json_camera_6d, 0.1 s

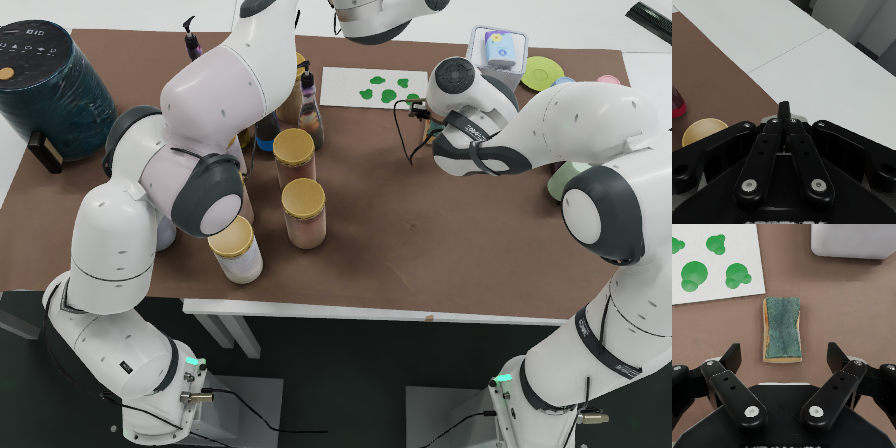R 253 -253 1234, 12 2 99, 98 16 -13, 88. L -1 -495 1032, -46 -40 79, 74 -67 8, 0. Camera 1077, 0 -44 -90
{"right": {"position": [0.253, -0.253, 1.234], "rotation": [0.165, -0.986, 0.002, 0.979, 0.163, -0.125], "gripper": 0.088}, "left": {"position": [-0.001, -0.495, 1.032], "rotation": [-0.500, -0.624, -0.601, 0.736, -0.671, 0.085], "gripper": 0.000}}

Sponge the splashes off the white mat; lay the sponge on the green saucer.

{"right": {"position": [0.251, -0.243, 1.239], "rotation": [0.176, -0.984, -0.005, 0.978, 0.176, -0.109], "gripper": 0.087}, "left": {"position": [0.003, -0.497, 1.036], "rotation": [-0.498, -0.583, -0.642, 0.717, -0.693, 0.073], "gripper": 0.000}}
